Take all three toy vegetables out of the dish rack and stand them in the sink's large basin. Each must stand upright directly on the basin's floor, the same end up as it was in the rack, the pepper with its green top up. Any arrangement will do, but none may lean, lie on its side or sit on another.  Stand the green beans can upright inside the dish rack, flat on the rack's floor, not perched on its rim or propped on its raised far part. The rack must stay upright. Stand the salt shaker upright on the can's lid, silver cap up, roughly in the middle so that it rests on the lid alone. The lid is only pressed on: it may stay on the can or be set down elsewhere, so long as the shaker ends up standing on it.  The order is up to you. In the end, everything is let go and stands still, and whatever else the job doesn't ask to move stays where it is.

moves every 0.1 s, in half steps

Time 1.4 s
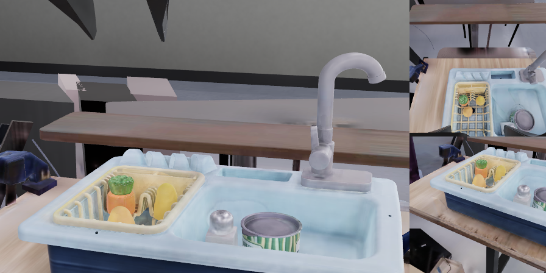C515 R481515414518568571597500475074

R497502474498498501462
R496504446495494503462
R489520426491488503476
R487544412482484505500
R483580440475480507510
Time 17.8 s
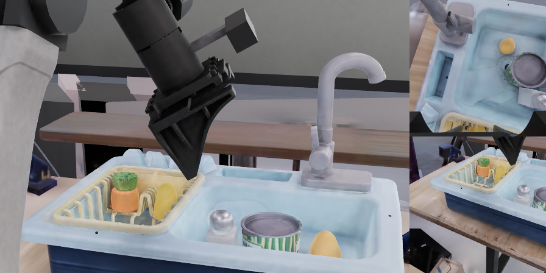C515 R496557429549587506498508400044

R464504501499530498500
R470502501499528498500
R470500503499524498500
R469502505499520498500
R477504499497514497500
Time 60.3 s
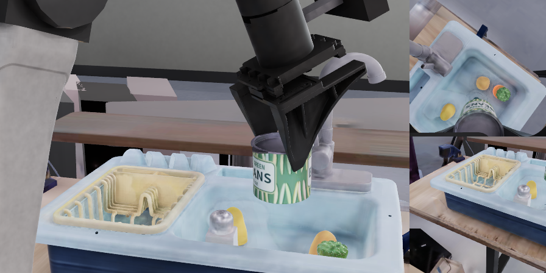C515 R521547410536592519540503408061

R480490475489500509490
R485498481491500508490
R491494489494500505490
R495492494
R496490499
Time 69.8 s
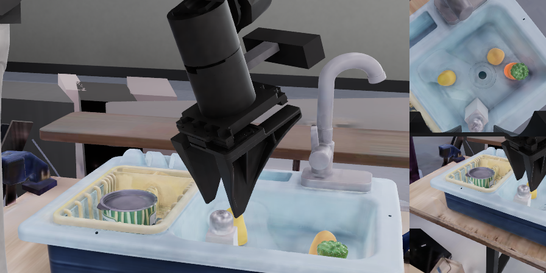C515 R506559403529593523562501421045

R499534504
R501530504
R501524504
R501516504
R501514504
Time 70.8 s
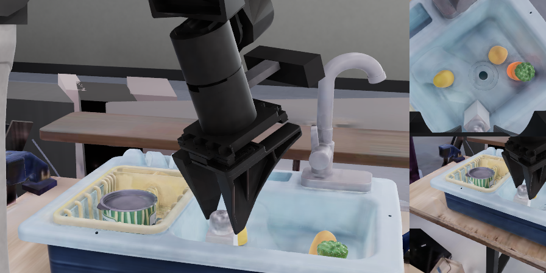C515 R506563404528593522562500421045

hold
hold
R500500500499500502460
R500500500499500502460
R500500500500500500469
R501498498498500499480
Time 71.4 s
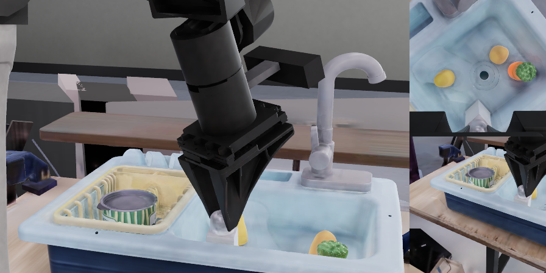C515 R506563404527594522562501421021

R501500498498500499480
R500500500498500499480
R498470499
R498440499
R493408504
R485390508
R464406510
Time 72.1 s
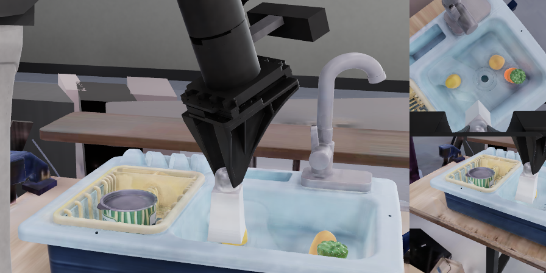C515 R507550407529592525562502422021

R443430510495500503490
R425462513490502505490
R419476517490504505490
R422486522493506502490
R428488524496508499490
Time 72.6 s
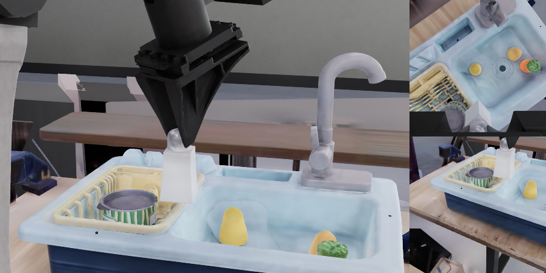C515 R493543412525594523565501424021

R451490516499510498490
R462490515501510498490
R471490514501510496490
R470490516501508496490
R469490518501506496490
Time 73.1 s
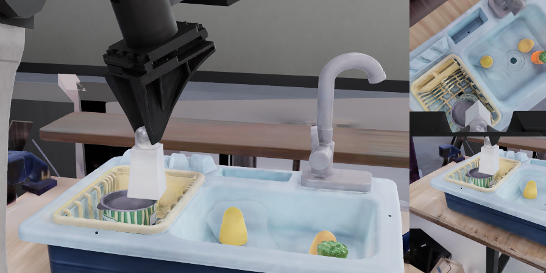C515 R485544416525594521564500423021

R475490513503506497490
R483492509503506497490
R486492506503506497490
R485494508501504496490
R483496509501504496490
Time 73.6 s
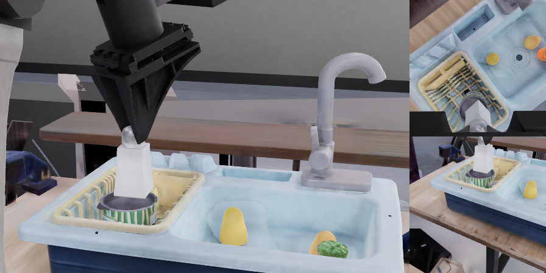C515 R481544418525594521563500422021

R483498509
R487494509504504495490
R494490505504504495490
R499490504504504495490
R499490504503504497490
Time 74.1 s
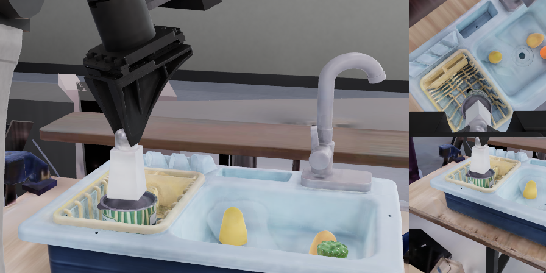C515 R480545418526594520563500422021

R499490504
R499490504
R499490502
R498492501
R498496499
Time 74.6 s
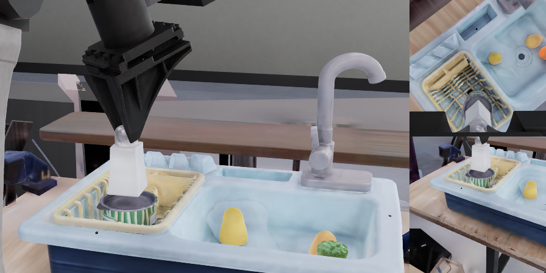C515 R480544419527594521562500421021

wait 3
R504504501
R506510502
R508516502
R510518501
R506522502
R499522502
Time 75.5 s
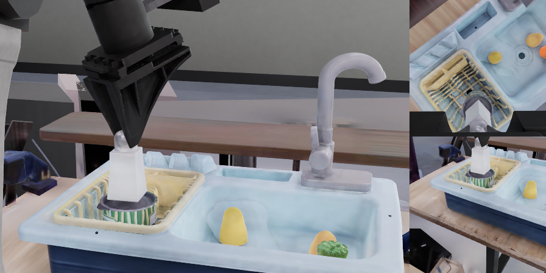C515 R480546419527594520561499421021

R499518502
R501512502
R503504503
R503502503
R504502501
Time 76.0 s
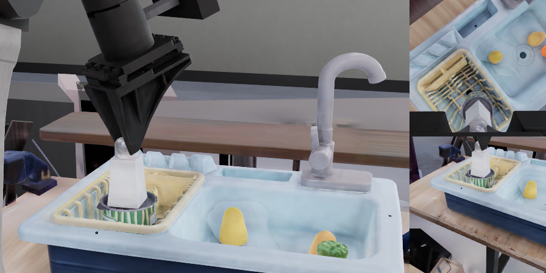C515 R480548419527594520561499421021

R504502501
hold
hold
hold
hold
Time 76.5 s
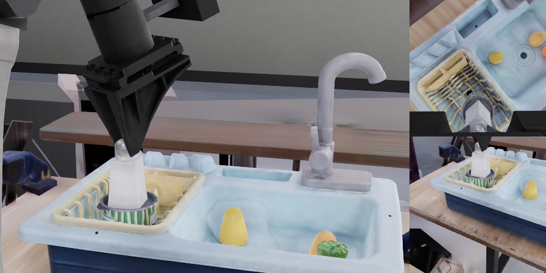C515 R480548419528594521561499421021

hold
hold
R498500499500498500526
R499500498500498500526
R499500498500498500524
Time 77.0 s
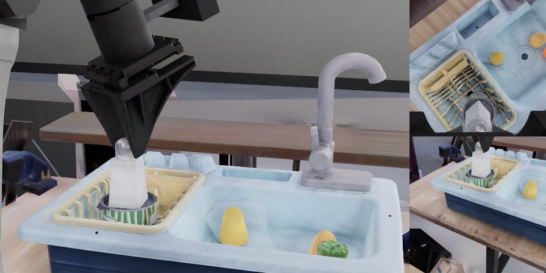C515 R480548419528594521562500421045

hold
hold
hold
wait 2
R498472499
R498442499
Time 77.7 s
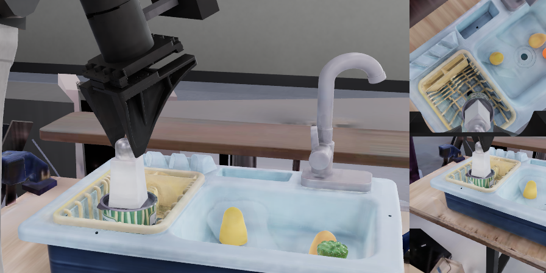C515 R480546419528593522562500422044

R495416494504500499500
R491410487504500499500
R487444473498502499500
R484462464494502500500
R484484470491502501500
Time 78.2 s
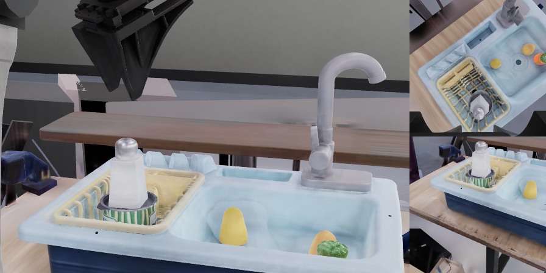C515 R479532418529591529563505422044

R490490478494502500500
R495490488
R498492493
R497492495
R497492495
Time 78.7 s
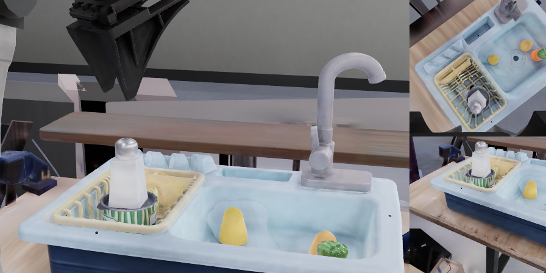C515 R478531417528592527563503422044

R499492498
R501494498
hold
hold
hold
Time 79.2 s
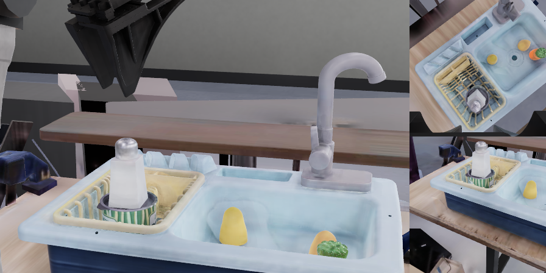C515 R478530416529592526562503421044

hold
hold
hold
hold
hold
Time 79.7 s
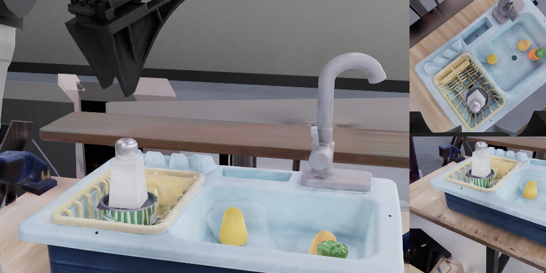C515 R478530416529592526562503421044

hold
hold
hold
hold
hold
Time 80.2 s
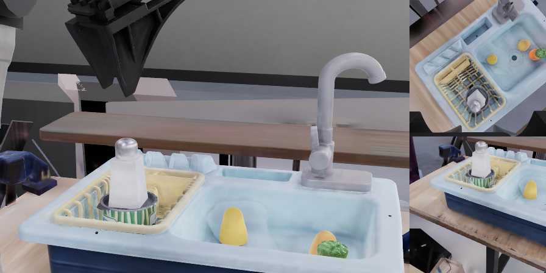C515 R478530416529592526562503421044

done
